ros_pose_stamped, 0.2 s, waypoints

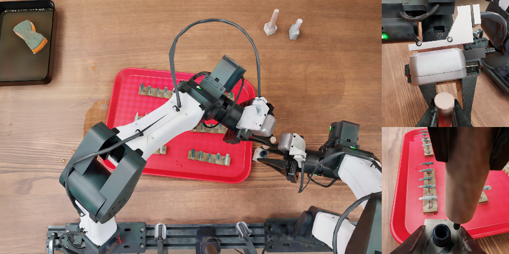R 187 -152 83, 29 87 -40, 94 -34 -6, 28. L 205 -144 162, -44 -81 -38, -88 47 3, 13. Camera 20 34 891, 29 -1 -96, -3 -100 0
right_pose: {position: {x: 0.1869, y: -0.1523, z: 0.0829}, orientation: {x: -0.693, y: -0.466, z: -0.437, w: 0.334}}
right_gripper: {position: 0.0275}
left_pose: {position: {x: 0.2049, y: -0.1442, z: 0.1625}, orientation: {x: 0.437, y: -0.708, z: 0.275, w: 0.482}}
left_gripper: {position: 0.0127}

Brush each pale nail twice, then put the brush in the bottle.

right_gripper: {position: 0.0000}
left_pose: {position: {x: 0.1973, y: -0.1430, z: 0.1699}, orientation: {x: 0.423, y: -0.705, z: 0.277, w: 0.498}}
left_gripper: {position: 0.0000}
